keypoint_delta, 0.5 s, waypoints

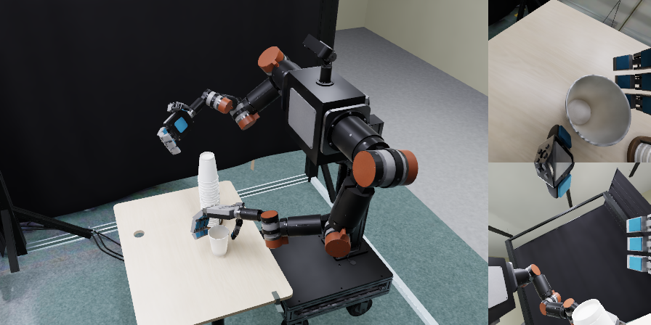R -254 942 1686, 60 -48 -64, 19 -69 70, 114, tips -100 -43 147, -145 -176 140, -118 -196 137, -90 -214 134. L -91 1358 1440, -4 91 -42, -100 -1 7, 96, tips -102 50 143, -130 164 143, -101 179 142, -69 190 140. Camera 1454, 0 56 83, 100 0 0

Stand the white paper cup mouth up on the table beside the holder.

R500500500500503497501497503t500500500i500500500m500500500r500500500 L506458503484498498514498494t500497501i493510498m494511498r494511499
